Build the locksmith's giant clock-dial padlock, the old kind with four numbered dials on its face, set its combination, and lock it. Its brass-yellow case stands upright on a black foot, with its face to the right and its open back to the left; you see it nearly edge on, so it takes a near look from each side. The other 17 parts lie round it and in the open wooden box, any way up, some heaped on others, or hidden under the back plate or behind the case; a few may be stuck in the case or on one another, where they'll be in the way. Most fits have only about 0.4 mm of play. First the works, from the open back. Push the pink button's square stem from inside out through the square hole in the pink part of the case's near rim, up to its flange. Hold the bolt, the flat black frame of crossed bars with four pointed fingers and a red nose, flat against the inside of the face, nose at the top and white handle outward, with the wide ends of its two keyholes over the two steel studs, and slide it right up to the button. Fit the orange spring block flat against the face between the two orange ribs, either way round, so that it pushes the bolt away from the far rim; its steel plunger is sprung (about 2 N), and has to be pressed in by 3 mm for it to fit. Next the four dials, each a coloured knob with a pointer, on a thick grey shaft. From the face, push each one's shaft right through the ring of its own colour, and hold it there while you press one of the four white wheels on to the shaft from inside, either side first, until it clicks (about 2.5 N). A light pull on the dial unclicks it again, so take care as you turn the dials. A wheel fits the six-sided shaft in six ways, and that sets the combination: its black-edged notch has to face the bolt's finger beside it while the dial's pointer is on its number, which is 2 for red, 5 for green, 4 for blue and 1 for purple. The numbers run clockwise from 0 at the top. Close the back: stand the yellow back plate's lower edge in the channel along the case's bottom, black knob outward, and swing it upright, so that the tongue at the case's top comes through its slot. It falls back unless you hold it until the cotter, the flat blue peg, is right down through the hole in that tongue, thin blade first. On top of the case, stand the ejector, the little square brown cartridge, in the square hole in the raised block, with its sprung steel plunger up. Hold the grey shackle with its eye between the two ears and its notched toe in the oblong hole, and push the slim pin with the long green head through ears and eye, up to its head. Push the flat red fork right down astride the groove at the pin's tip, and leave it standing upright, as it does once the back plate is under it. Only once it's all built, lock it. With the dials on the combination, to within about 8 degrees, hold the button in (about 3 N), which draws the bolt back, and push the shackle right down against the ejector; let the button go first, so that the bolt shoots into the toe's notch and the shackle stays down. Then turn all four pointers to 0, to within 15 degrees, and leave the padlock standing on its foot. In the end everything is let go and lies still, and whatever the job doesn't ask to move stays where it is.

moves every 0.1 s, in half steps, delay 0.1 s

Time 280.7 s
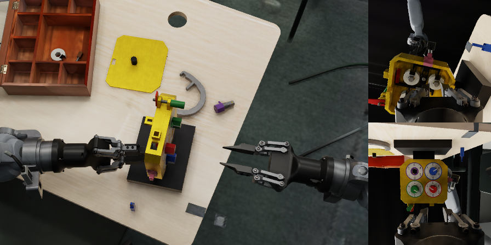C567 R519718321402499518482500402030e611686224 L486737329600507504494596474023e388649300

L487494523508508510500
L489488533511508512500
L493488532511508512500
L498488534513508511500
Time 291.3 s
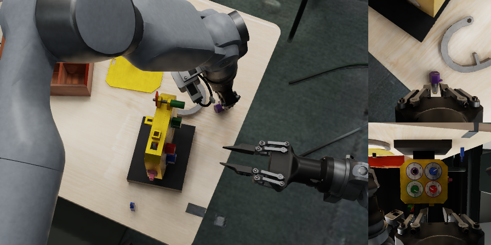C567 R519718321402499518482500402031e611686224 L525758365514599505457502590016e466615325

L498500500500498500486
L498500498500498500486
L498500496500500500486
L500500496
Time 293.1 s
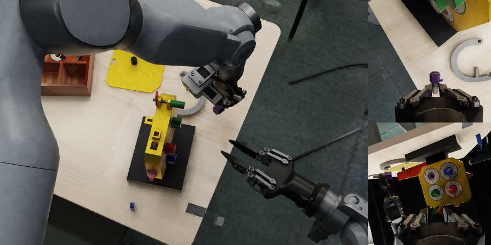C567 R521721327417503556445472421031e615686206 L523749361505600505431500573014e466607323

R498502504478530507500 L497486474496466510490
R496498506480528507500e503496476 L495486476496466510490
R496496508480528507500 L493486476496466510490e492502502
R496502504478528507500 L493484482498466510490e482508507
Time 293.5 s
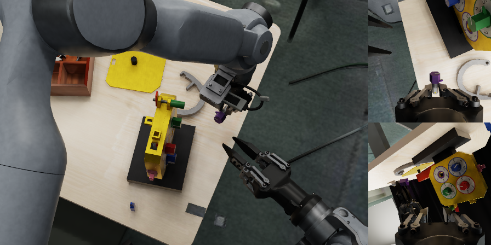C567 R523722330432509573431458441031e615687200 L522746355496600502415496553014e470605322

R494500504480528509500 L499486474496466506490
R496498508480530509500 L499484474494466508490
R492498508480530509500 L495480480496466510490e490510504
R490496506480528507500 L498476492498466510490e480518509
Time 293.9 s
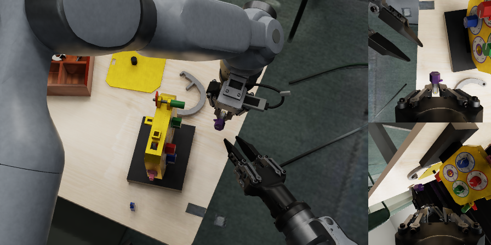C567 R524724333450519585422447466031e613689198 L520743350489599497405490530014e469605322

R492496506482526507500 L504478490496468506490
R492492506490516506500 L506486496498480504490
R494496506490516506500 L502486504498482504490e488516507
R502500508486520505500 L502482506498476504490e484522509
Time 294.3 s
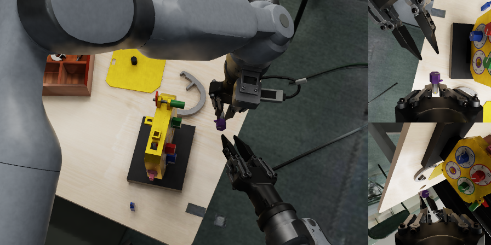C567 R524725334464528589420442486031e609694199 L520739349485599493402485511014e467607323

R492494506488518507500 L504482506496476504490
R494494504494510504500 L504490504498486502490
R494498506494508502500e491508516 L504492508500488502490
R500502510492510502500e489510521 L500490504498484504490e492518506
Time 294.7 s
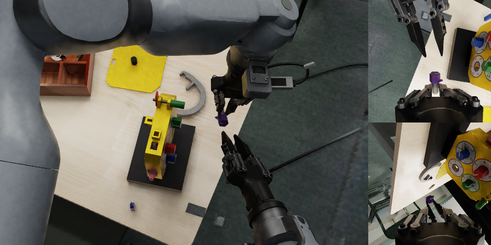C567 R524725335473534590421439499031e605698202 L520736349483598489402483498014e465610324

R492496510494510504500 L502488506498484504490e492520506
R496500510494510502500 L504490504498484502490
R496498508496506502500 L502492504500488502490
R496498508 L502496504
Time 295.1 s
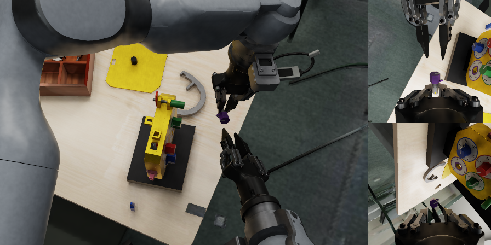C567 R523726337479538590422438508031e602700205 L520734350482597486403480488014e465612325

R498500510
R498502510
R498502510
R496502510
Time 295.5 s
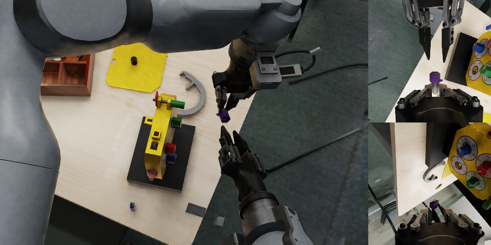C567 R523726338479538590422438508031e601701206 L520734350481597486403480486014e465612325

R497500512
R496502510
R498502510
R496500510
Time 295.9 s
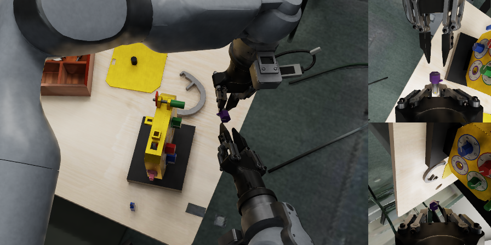C567 R523727340479538590422438508031e600701208 L520734350481597486403480486014e465612325

R496500508
R498498506
hold
R498496502
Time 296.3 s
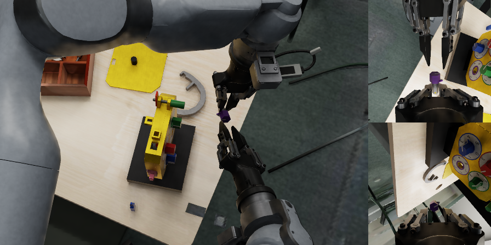C567 R523727341479538590422438508031e600702209 L520734350481597486403480486014e465612325

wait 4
R500506508502502502500
R503510514
R504512510
R502508510
R499506514
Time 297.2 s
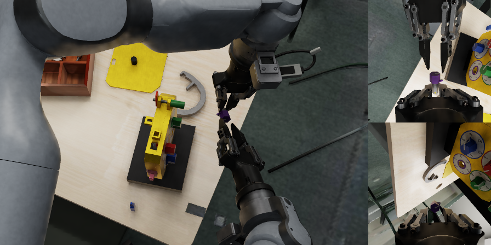C567 R523729343480537591423437508031e599702210 L520734350481597486403480486014e465612325

R499506512
R501506512
R499506512
R498506510
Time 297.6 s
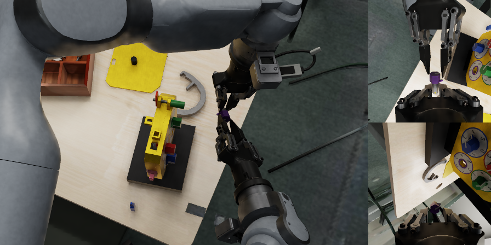C567 R522729346480537591423437508031e598703211 L520734350481597486403480486014e465612325

R500504506500500500469
R500502502500500500469
R500502500500500500479
R500500500500500500482
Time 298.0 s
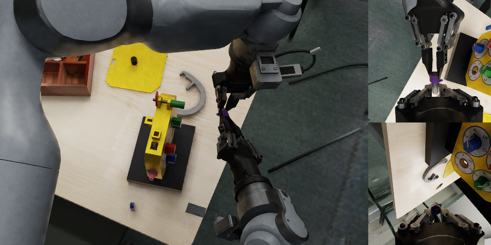C567 R522730347480537591423437508018e597703212 L520734350481597486403479486014e465612325

R500500500500500500482
R500500500500500500482
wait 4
L500500500500500500514
L500500500500500500512
L500500500500500500510
hold
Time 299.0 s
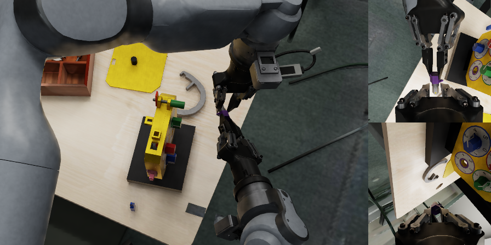C567 R522730347480537591423437508018e597703212 L520734350481597486403480486024e465612325

hold
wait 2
L502488500
L504476502
L506468506
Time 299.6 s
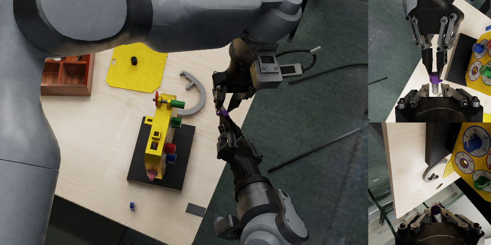C567 R522730347480537591423437508018e597703212 L520732350481597486403479486025e465611325

L506468506
L506468506
L506468506
L506468506
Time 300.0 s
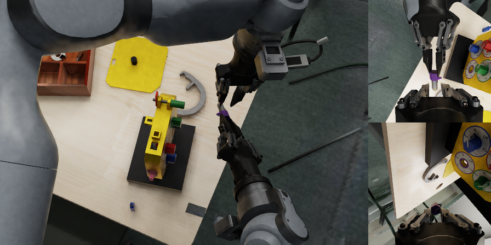C567 R522730347480537591423437508018e597703212 L521727351481597486403479486025e465609324

R502502498494500506490 L492482510500498500519
R502502496489502513490 L481496513502496500519
R508498498489502515490 L471504515502494500513
R506500498491502514490 L472506511
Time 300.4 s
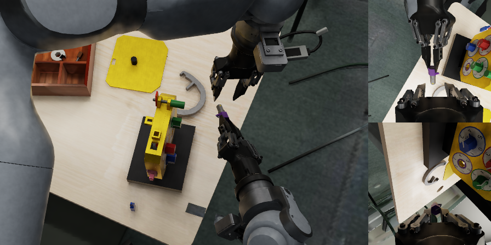C567 R522731346477541589427433512018e597703212 L520724353482597486403480484041e463607324

R508502498492502510490 L472506511502496500500
R504502496492500508490 L472506511504496500500
R506502498492500508490 L471504513504496500500
R508502500492502508490 L470504511502496500500
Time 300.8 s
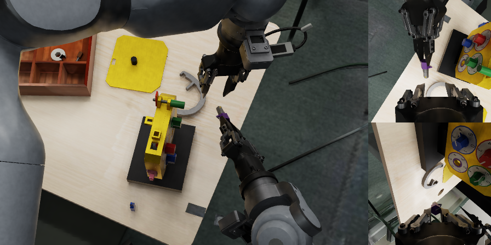C567 R522731346474544586433428517018e597703211 L515725355483598488404481481043e459607324

R508500500494502508490 L470506511502494500500
R506500498494502508490 L470506511502494500500
R506502496492502508490 L470504511502496500500
R506502496492500506490 L473504513502496500500
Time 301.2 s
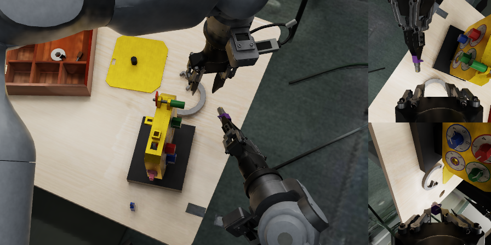C567 R523731346472546584438425521018e598703211 L509726358483598488404481477043e455606325

R506502498494500506490 L473506513504496500500
R506502500494502506490 L470506511504494500500
R506502500494502508490 L470504509
R506504498492502508490 L470504511502496500500
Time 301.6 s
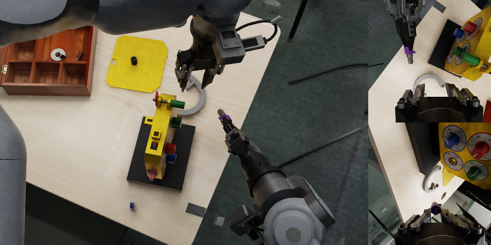C567 R523731345470549582442423524018e598703211 L504727360484598490405482474043e450606325

R506504498492502506490 L471506513502496500500
R506504498494502506490 L471506513502494500500
R504502500496500506490 L478504509
R504502498494500506490 L476504509502496500500
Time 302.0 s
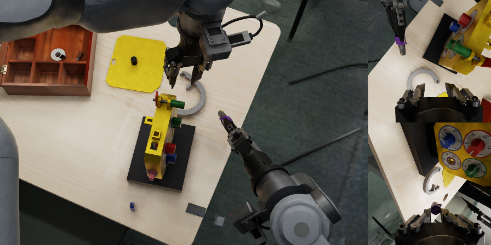C567 R523732345468551580446421528018e598703211 L499728363485598491406483471043e447606325

R506504498492502506490 L474504511502496500500
R508502500494502506490 L470506511502496500500
R506502500494502506490 L472506511504496498500
R506502500494502506490 L470504511504494500500
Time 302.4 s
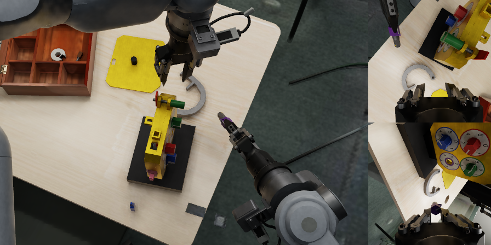C567 R524732344465553578451419533018e598703211 L494729365486599492407484467043e443606324

R506502498492500508490 L470504511
R506502498492500508490 L472504511502496500500
R508502502496502504490 L476504511
R506504500494502504490 L474504509502496500500
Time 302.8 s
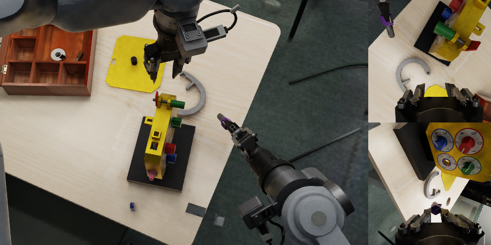C567 R524732344462554575455418536018e598703211 L489730367486599493408484465043e440606324

R504504498492502506490 L474506511502496500500
R506502500494502506490 L470506511502494500500
R504502500494502508490e508494504 L470506511502494500500
R504502498492502508490e508494504 L471504513504496500500
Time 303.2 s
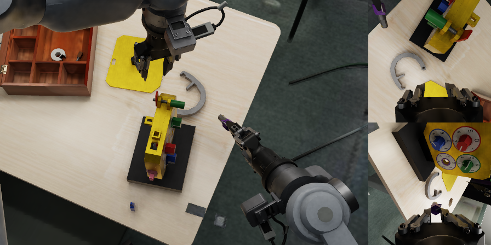C567 R524733343460555573461418541018e598703211 L483731370487599494409485461043e436607323

R508504500492500506490 L473504513504496500500e470512497
R508504500494500506490 L472506511502494500500e470514497
R508502500496502504490 L480506505
R506502498494502504490 L478504509502496500500
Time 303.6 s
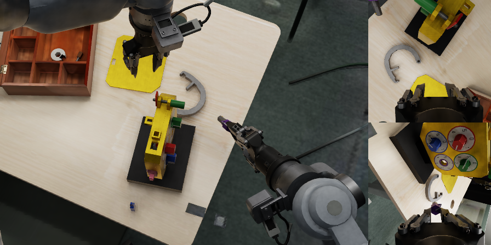C567 R524733343457556571464418544018e599702212 L479732372487599495410486458043e431608323

R504504496492502506490 L475504513
R504504500494502506490 L471506513502496498500
R502504500494502508490 L471506513502494498500
R502504498492500508490 L469506513502494500500
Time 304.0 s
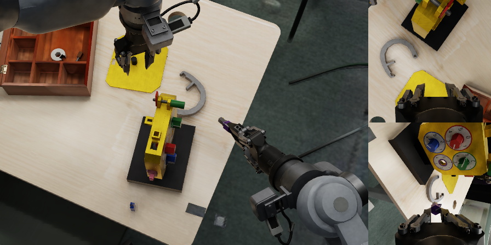C567 R525733342456557569468418548018e599702212 L475733374488599496411488456043e428609322

R504504498492500506490 L471504513504494500500
R504502500492502506490 L471504513504494500500
R502500500494502506490 L476504509
R502502500496502506490 L478504509502498500500e482512497
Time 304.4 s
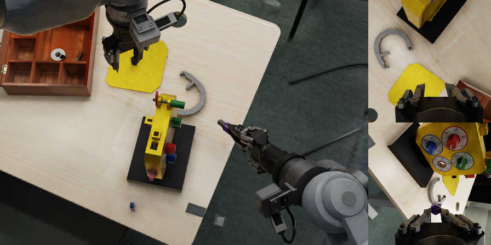C567 R525734342452558566474419553018e598702212 L469734376488599498413489452043e424610322

R502504498494502506490 L475504513502496500500e478514497
R502504498492500506490 L470506511502494500500
R502502498492500506490 L473506513502494500500
R504502500494502506490 L473506513502494500500
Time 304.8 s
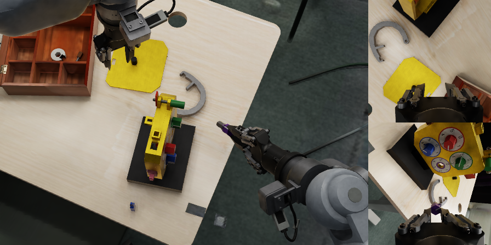C567 R525734341450559564477420556018e598702213 L464735379488599499414490450043e422611321

R500502500494502508490 L470508511502494500500
R500504498492502508490 L468508511
R502504498494500506490 L474506509502496500500
R502504500494500504490 L476504511
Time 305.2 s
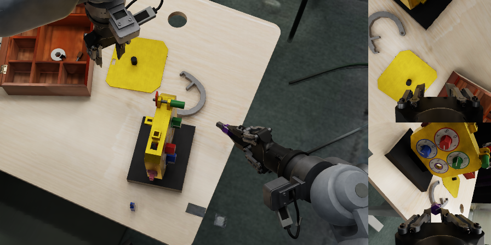C567 R524734341447559561482422559018e598703213 L459736381489599500416491447043e419612320

R502504500492502506490 L474504511502496500500
R500500500492502508490 L469506513504494500500e476514493
R502502500494502506490 L468508511504494500500e476516493
R500504500494502506490 L472508509502494498500
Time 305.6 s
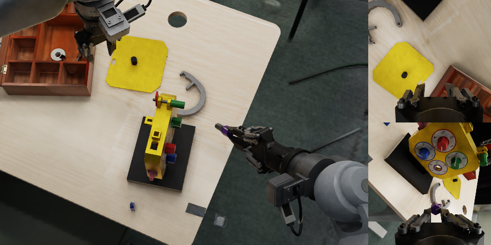C567 R524735341445559559486424563018e597703214 L454737383489599502417492444043e416614319

R498504498492502508490 L475504513
R500504498492502508490 L471504515502494500500
R502502500494500504490 L476504511
R502502500494500504490 L474506509502496500500
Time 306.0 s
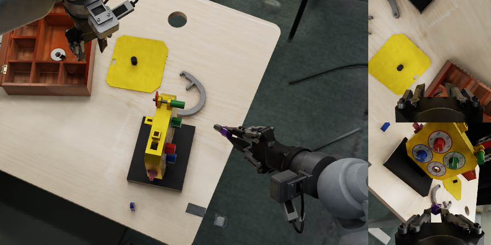C567 R524736340442559556491427567018e596703214 L449738386490599503420493441043e413615318

R500500502494502506490 L472506511502496500500
R500502500492502508490 L468508511502494500500
R498504498492502508490 L468508511502494500500
R502504500492502506490 L468508511502496500500e482516493
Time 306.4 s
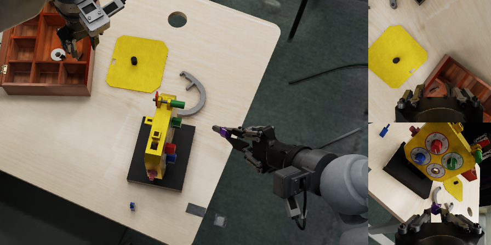C567 R523735340439558554495429570018e596703215 L445739388490599504421495439043e412616318

R500502500492500506490 L469506513502496500500e482516493
R500502502494502508490 L472506511502494500500
R500502502496502506490 L478504509
R500504498494502506490e504496504 L476506509502496500500
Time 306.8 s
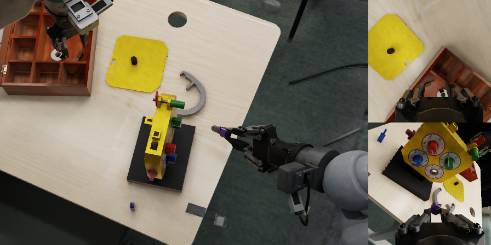C567 R523736340437557552499432573018e595703216 L439740390490599505423495436043e409619317

R498502498492500506490 L472506511504496500500
R502504500490500506490 L469508513504494500500
R500506500490502508490 L470508511502494500500
R500504500492502508490 L468508511502494500500
